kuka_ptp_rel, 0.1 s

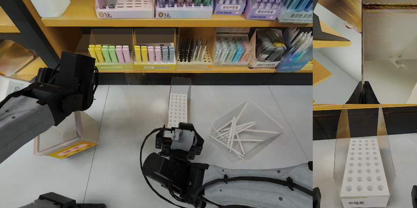R joints 70 92 33 8 70 50, 246 -58 92, 96 -12 -27, -12 -99 1, 98. L joints -15 75 55 -28 -77 98, 311 361 257, 40 90 -16, -80 25 -55, 2. Camera 25 20 581, 56 0 -83, 0 -100 0

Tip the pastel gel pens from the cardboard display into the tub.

R: GRIP(98.2)
L: PTP_REL {A1 -0.12, A2 1.11, A3 -0.17, A4 1.03, A5 -0.41, A6 3.13}
L: GRIP(0.0)
